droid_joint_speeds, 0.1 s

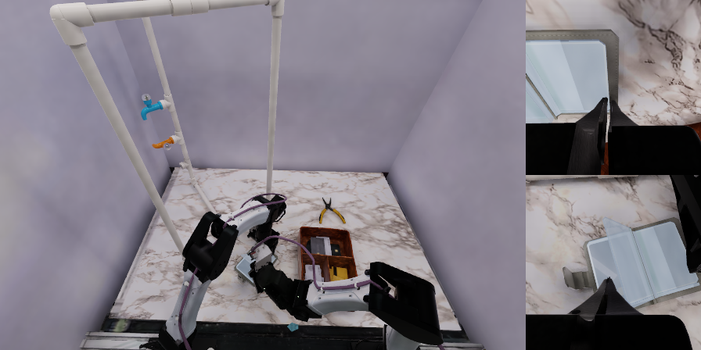R joints 70 105 48 28 28 17, 221 99 59, 70 56 -44, 60 -80 -4, 0. L joints -35 125 96 -61 0 -87, 312 39 15, -2 1 -100, 78 -63 -2, 0. Camera -85 68 834, 71 0 -71, 2 -100 1

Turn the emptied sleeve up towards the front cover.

[-0.03, 0.01, 0.00, 0.01, 0.01, 0.01, 1.00, 0.00, 0.00, 0.00, 0.00, 0.00, 0.00, 1.00]
